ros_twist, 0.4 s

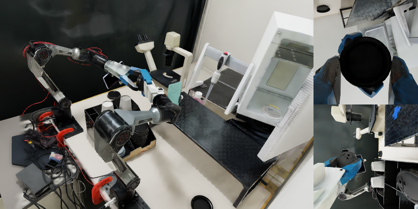R 291 -11 315, 43 89 -17, -5 -16 -99, 83. L 286 1 317, 35 -93 -14, 91 30 29, 92. Camera -299 -654 847, 59 54 -60, 74 -67 12

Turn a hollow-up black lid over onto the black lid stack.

right_twist: {linear: {x: 0.000, y: 0.000, z: 0.000}, angular: {x: 0.00, y: 0.00, z: 0.00}}
right_gripper: {position: 0.078}
left_twist: {linear: {x: 0.000, y: 0.000, z: 0.000}, angular: {x: 0.00, y: 0.00, z: 0.00}}
left_gripper: {position: 0.104}
